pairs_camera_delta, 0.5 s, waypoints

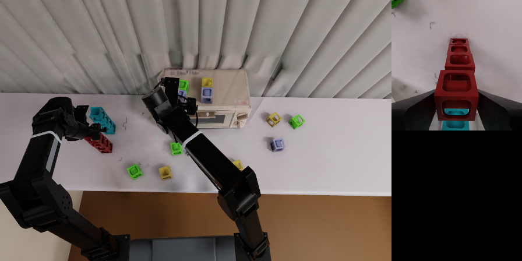R -76 -114 803, 5 -46 89, -100 -10 1, 83. L -405 18 857, 1 16 99, -100 5 0, 44. Camera 960, 0 -41 -91

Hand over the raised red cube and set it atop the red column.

R: position x=+6 y=-6 z=+5 rotation rx=+0.4 ry=+3.9 rz=+4.7 grip=-1 | L: position x=-5 y=+2 z=+8 rotation rx=+0.3 ry=-1.1 rz=+0.2 grip=-20
